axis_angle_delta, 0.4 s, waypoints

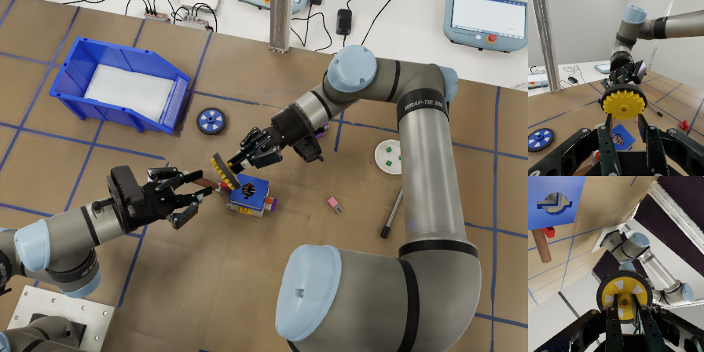R 480 -13 293, -72 67 -16, -60 -48 64, 22. L 425 44 300, 62 -71 -33, -69 -70 18, 42. Camera 256 -122 972, 30 7 -95, 22 -98 0

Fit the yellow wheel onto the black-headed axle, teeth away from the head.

right position: 0.0 0.0 0.0; gripper: 0.0
left position: 1.0 -0.9 -0.5; rotation: -0.77 0.62 -0.16 4.7; gripper: 8.7
